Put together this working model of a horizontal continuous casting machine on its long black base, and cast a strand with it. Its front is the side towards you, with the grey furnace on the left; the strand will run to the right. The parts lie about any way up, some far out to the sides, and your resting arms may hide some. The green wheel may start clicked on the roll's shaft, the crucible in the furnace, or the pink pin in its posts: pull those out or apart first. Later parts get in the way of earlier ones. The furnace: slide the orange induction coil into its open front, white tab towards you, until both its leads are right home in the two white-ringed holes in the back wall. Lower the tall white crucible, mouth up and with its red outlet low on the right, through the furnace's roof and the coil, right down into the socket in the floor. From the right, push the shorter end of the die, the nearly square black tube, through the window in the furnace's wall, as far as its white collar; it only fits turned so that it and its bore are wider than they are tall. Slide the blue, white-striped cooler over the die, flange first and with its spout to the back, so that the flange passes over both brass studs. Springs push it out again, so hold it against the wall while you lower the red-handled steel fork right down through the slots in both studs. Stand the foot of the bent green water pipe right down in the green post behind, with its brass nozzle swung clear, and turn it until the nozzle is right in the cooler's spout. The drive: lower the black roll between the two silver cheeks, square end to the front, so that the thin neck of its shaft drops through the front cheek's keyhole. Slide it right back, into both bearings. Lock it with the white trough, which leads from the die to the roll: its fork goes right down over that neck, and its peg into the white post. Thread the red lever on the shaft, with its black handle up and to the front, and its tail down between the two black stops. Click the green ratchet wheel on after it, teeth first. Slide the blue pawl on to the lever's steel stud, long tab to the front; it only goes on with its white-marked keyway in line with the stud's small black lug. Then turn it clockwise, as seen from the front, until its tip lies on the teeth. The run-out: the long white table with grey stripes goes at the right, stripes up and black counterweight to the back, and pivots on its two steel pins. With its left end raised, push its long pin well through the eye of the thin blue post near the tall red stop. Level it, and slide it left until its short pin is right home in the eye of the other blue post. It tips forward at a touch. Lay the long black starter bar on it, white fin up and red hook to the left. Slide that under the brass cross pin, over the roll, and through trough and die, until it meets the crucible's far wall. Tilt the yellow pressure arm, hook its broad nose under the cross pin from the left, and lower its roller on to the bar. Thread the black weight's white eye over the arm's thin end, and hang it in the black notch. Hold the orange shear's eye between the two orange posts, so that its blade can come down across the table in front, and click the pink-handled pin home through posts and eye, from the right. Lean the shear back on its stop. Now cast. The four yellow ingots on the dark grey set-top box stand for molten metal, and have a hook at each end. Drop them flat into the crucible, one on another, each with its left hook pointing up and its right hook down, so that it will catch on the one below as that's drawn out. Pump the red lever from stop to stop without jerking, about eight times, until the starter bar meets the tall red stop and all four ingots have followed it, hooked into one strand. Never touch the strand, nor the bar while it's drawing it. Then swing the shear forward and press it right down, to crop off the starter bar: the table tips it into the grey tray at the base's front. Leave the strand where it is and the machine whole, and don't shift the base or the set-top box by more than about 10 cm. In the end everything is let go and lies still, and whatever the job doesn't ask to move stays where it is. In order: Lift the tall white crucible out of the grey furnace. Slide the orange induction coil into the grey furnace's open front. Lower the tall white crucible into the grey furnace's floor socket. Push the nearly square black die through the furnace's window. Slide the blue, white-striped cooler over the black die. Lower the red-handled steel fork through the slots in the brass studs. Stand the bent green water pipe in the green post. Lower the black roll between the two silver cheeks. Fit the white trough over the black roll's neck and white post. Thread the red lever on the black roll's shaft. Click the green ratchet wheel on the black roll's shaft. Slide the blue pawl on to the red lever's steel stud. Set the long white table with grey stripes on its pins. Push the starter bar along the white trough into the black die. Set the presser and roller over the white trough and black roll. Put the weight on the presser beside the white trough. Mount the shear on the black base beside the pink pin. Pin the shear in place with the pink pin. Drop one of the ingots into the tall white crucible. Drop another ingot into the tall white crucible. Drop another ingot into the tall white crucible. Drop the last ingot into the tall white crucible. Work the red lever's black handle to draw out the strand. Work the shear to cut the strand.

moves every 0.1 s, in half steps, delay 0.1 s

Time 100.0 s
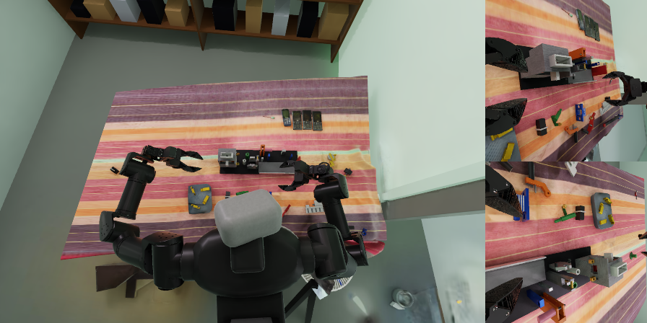C572 R536793322428569510514500599093e593747231 L444779336580560496488511401041e383727253

L475506487
L472506486499496498500
L472506486499496498500
L472506486499496498500
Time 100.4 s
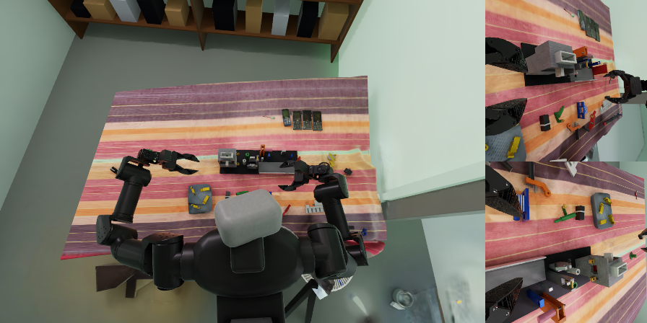C572 R536793322428569510514500599093e593747231 L440780333581558497489511401041e382726250

L473506488499496498500
L473508488499494498500
L476506488
L478506487496494501500
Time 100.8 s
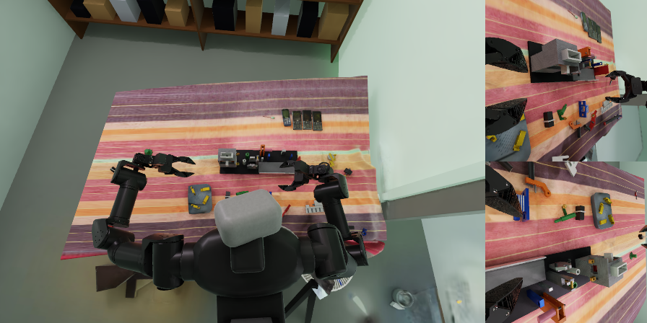C572 R536793322428569510514500599093e593747231 L435781330582558499492510401041e380725247

L476506488494490502500
L475506487494488502500
L475508484494490502500
L475508484492490503500
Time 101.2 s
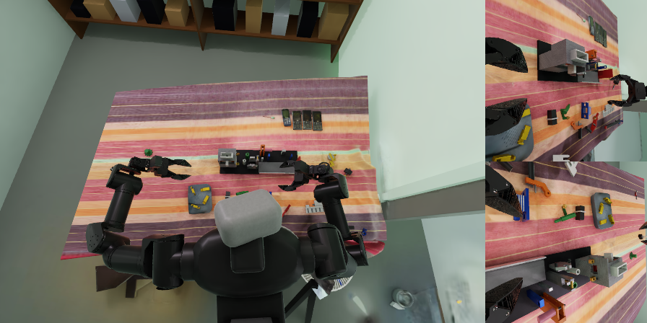C572 R536793322428569510514500599093e593747231 L430783328581559503499507400041e377722243

L476506485495490504500
L476506485494486505500
L477510483489482506500e484476469
L475510481489482508500e484472472
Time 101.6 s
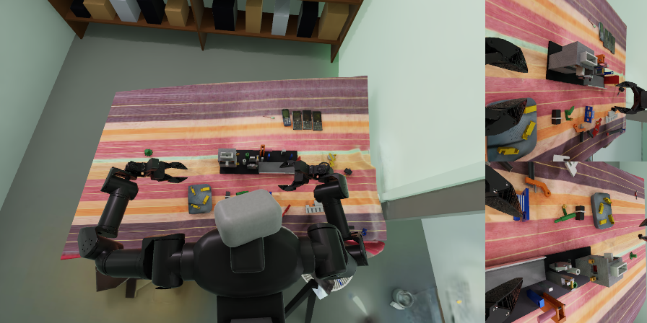C572 R536793322428569510514500599093e593747231 L425784325579561507508502400041e374717239

L485504487492488506500
L483504488490486507500
L480508487487478510500
L482508483487482510500
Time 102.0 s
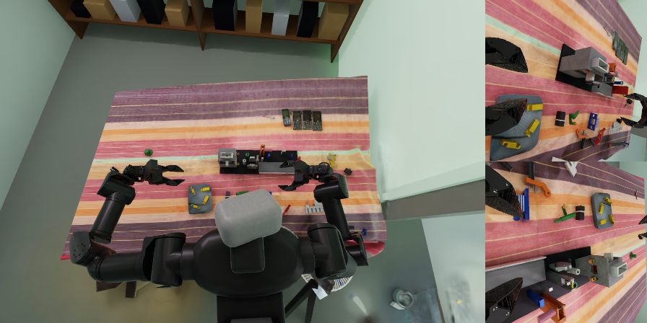C572 R536793322428569510514500599093e593747231 L421786323574566513521495402041e371711234

L484510482486482511500
L479512483484474512500
L481510479481472515500
L485512477481474515500
